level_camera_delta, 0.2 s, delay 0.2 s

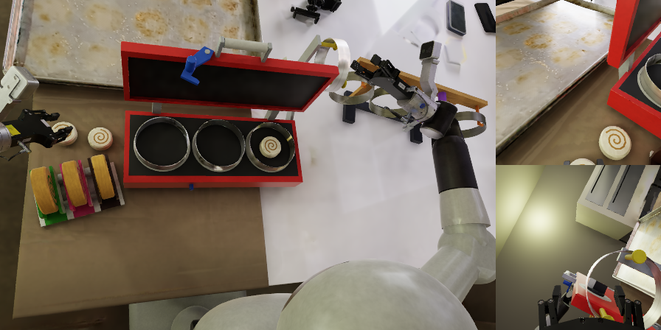R 455 558 470, -92 -19 35, -2 91 42, 69. L -201 776 326, 51 66 55, 74 0 -68, 34. Camera 864, 28 91 32, 96 -29 0

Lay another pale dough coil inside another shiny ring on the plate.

R500500500500500500501 L499503501500500500535
